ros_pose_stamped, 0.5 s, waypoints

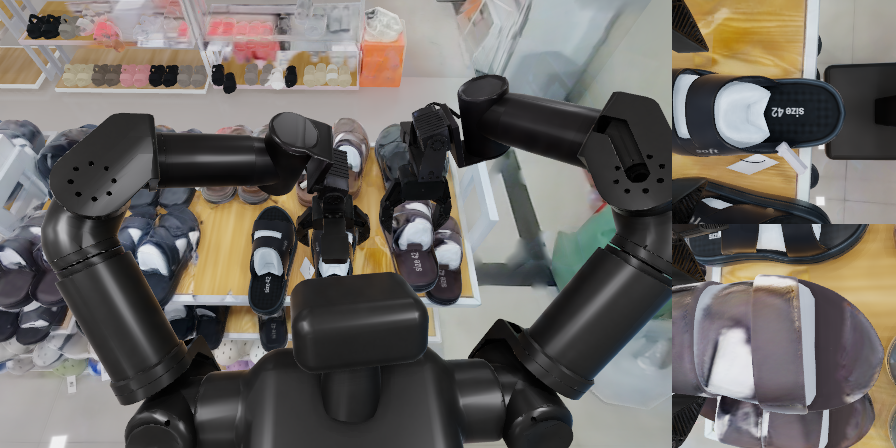R 345 -160 149, -27 -1 -96, 1 -100 0, 90. L 344 10 103, 1 0 -100, 1 100 0, 103. Camera -40 19 845, 51 -2 -86, -4 -100 0
right_pose: {position: {x: 0.3446, y: -0.1597, z: 0.1489}, orientation: {x: 0.991, y: 0.004, z: -0.137, w: 0.003}}
right_gripper: {position: 0.0901}
left_pose: {position: {x: 0.3442, y: 0.0097, z: 0.1032}, orientation: {x: 0.003, y: 1.000, z: 0.002, w: 0.003}}
left_gripper: {position: 0.1030}

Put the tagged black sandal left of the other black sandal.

right_pose: {position: {x: 0.3448, y: -0.1598, z: 0.1489}, orientation: {x: 0.991, y: 0.004, z: -0.137, w: 0.003}}
right_gripper: {position: 0.0601}
left_pose: {position: {x: 0.3438, y: 0.0097, z: 0.0514}, orientation: {x: 0.005, y: 1.000, z: 0.004, w: 0.002}}
left_gripper: {position: 0.1027}
